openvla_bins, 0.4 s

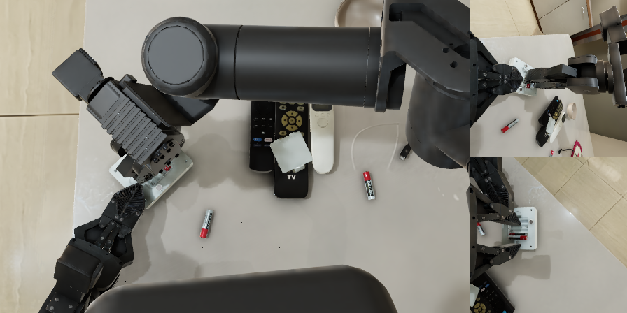R -109 0 840, -3 18 98, 70 -70 14, 42. L -145 54 825, 36 -72 59, 89 46 2, 0. Camera 869, 2 -18 -98

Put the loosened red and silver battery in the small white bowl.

127 128 129 127 127 128 0 127 128 128 128 128 128 0
